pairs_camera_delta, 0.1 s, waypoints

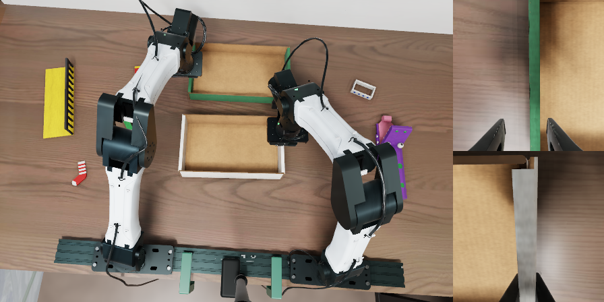R 152 -25 924, -1 34 94, 100 3 1, 9. L -114 -237 974, 2 -5 100, 100 4 -1, 30. Camera 925, 1 -31 -95

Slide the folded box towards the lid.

R: position x=+9 y=-11 z=+12 rotation rx=+0.5 ry=+0.8 rz=+0.6 grip=-9 | L: position x=+4 y=-12 z=-22 rotation rx=+2.9 ry=+0.5 rz=-0.2 grip=-1
